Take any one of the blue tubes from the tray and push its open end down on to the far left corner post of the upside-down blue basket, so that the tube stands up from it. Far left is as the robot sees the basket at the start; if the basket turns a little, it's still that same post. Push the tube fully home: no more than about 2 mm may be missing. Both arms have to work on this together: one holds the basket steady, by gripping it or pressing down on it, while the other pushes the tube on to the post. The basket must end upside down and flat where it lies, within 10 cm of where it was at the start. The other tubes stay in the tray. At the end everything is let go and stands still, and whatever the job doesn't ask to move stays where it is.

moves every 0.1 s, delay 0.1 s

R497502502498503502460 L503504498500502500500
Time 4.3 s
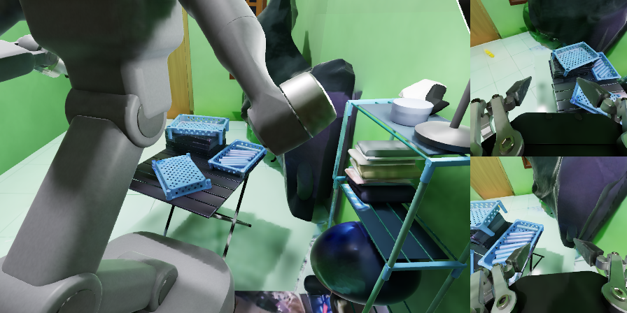C529 R546605485506561579600496495089e519536341 L378573514549554568581500442089e334529376

R494503504496505505460 L507508496500504500500
R484504510493511511460 L514519491500509500500e481488506
R480506514491516514460 L520526487500513500500e476487510
R473505520491517516472e479535532 L522533484498514500500
R474505521490518517483e517516535 L523533484499515500500
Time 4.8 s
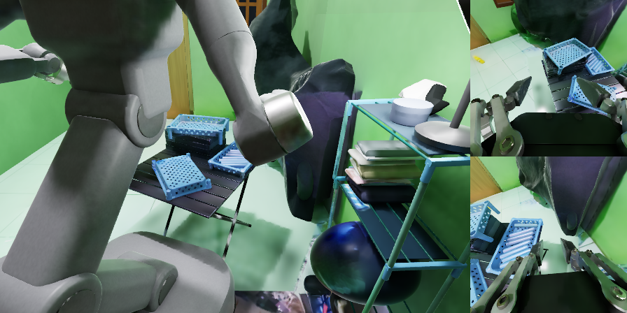C529 R541610487510572568596510475032e515543347 L384579511559553561572501431089e329526378

R474505521489518517495 L524532485500515499500
R475508518486517516500 L524532484499515499500
R474507520487517516500e509519550 L524532484499515500500
R477507521488517516500e494524552 L524532485500516500500
R476508521489518516500 L524532485499516500500
